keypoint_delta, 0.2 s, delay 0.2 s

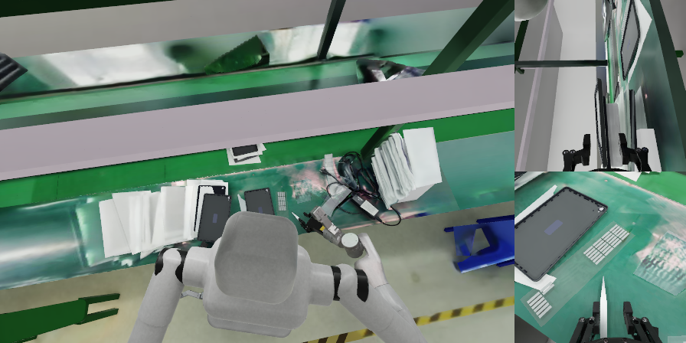R 226 1170 237, -56 64 54, 69 0 72, 29. L -201 1129 112, 57 -1 82, 1 100 0, 36. Camera 1210, 1 93 36, 100 -2 0

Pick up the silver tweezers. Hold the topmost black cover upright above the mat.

R500503498498501498505501504 L500500503500505500500496500
